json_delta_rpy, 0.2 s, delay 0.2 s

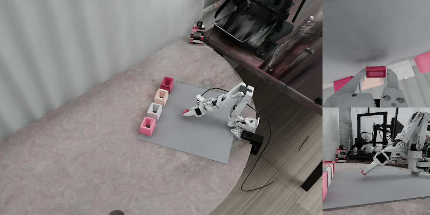R 230 9 31, 77 -1 -63, 22 94 26, 30. Camera 63 832 1040, 22 -61 -76, -94 -33 0

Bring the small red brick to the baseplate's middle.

{"arm": {"position": {"x": -2.7, "y": -1.3, "z": -1.9}, "rotation": {"roll": -5.4, "pitch": -5.6, "yaw": 2.9}, "grip": 0.16}}
